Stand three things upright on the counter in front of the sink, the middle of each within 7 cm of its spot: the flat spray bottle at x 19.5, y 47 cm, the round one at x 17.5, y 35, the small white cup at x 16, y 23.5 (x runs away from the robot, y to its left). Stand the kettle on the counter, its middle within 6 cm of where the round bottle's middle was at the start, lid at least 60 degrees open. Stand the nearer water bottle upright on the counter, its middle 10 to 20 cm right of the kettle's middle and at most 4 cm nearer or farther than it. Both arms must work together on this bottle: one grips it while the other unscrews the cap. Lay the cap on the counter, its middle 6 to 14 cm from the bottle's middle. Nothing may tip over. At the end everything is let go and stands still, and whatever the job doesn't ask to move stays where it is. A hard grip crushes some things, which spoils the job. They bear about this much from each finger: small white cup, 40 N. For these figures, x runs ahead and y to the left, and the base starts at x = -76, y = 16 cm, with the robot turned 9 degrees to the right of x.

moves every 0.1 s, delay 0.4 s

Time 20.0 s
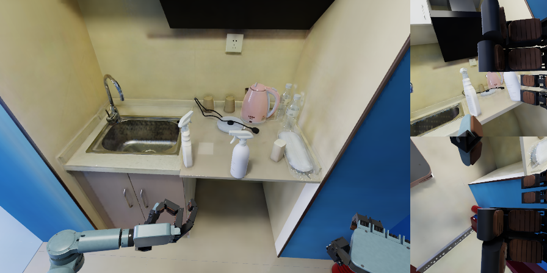C539 R595636305510599507414512450085e598622201 L474639338491491599598483508083e426628243 E500539

B518494503
B518494504
B518494504
B518494504
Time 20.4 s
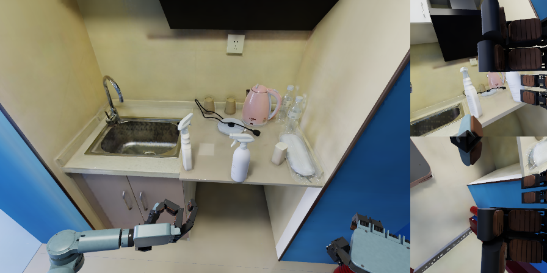C539 R596636303510599507414512450085e598622199 L475639337491491599598483507083e426628241 E500539

B518494504
B518494504
B518494503
B518494503
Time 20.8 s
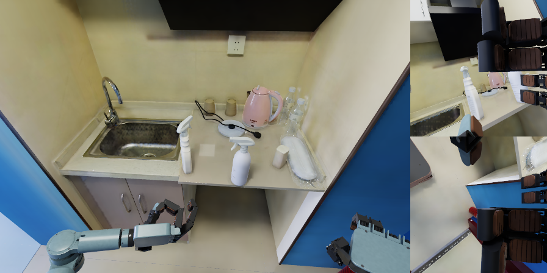C540 R593637303510599507414512450085e596623200 L471640336490491599598483508083e423629240 E500539

B518494503
B518494504
B518494504
B518494504
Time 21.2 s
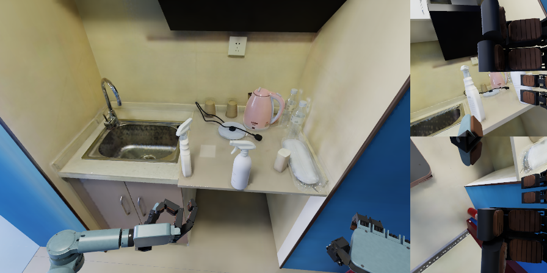C539 R595637304510599507414512450085e597623200 L474640338491491599598483507083e426629242 E500539

B518494504
B517494503
B517494503
B517494503
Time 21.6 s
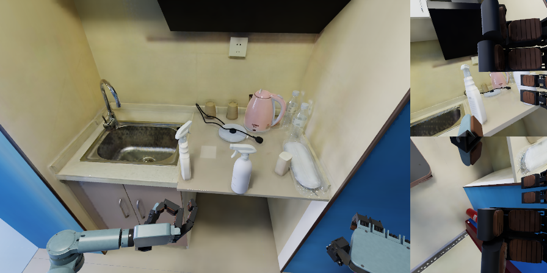C538 R595636306510599507415512449085e599622203 L473639338489491599598483509083e427628242 E500539

B518494504
B518494504
B518494504
B518494504
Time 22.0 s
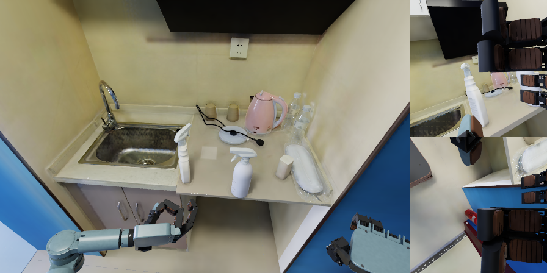C539 R593635303510599507414512450085e595622200 L471639337491491599598483507083e423627241 E500539

B518494503
B518494503
B518494503
B518494504
